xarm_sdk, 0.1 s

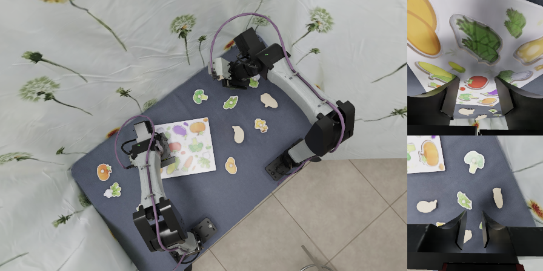R 371 -235 142, 31 44 -84, 82 -57 0, 30. L 342 105 16, 1 1 -100, 96 -29 0, 73. Camera 211 25 964, 9 -7 -99, -63 -78 0
right.set_servo_cartesian([370.6, -235.4, 141.6, 179.8, -32.3, 55.2])
right.set_gripper_position(291)
left.set_servo_cartesian([342.4, 105.5, 16.2, 179.8, -0.8, 73.4])
left.set_gripper_position(710)

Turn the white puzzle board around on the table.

right.set_servo_cartesian([370.6, -235.3, 141.7, 179.7, -32.4, 55.2])
right.set_gripper_position(296)
left.set_servo_cartesian([348.1, 103.1, 29.2, 179.9, -0.3, 57.5])
left.set_gripper_position(574)
